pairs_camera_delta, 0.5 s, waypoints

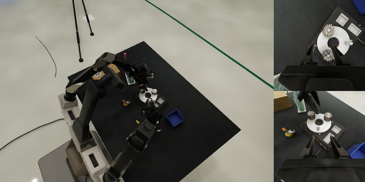R 92 105 1041, 2 -49 87, 100 0 -3, 54. L 84 -36 1145, 59 50 63, -13 83 -54, 58. Camera 1038, -1 -55 -84

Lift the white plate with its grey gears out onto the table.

R: position x=+0 y=+0 z=+0 grip=+1 | L: position x=+13 y=+9 z=+3 rotation rx=-0.5 ry=+1.0 rz=+2.7 grip=+1
